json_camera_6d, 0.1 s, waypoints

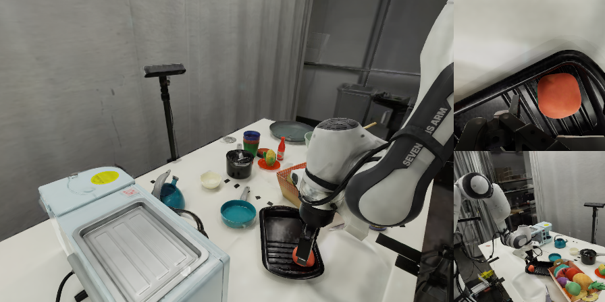R 201 251 615, -2 88 47, -52 39 -76, 88. Camera 561, 2 -88 -47
{"arm": {"position": [0.201, 0.251, 0.615], "rotation": [0.853, 0.260, -0.453, -0.522, 0.391, -0.758], "gripper": 0.088}}

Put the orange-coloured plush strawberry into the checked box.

{"arm": {"position": [0.199, 0.261, 0.622], "rotation": [0.852, 0.250, -0.459, -0.523, 0.386, -0.760], "gripper": 0.088}}
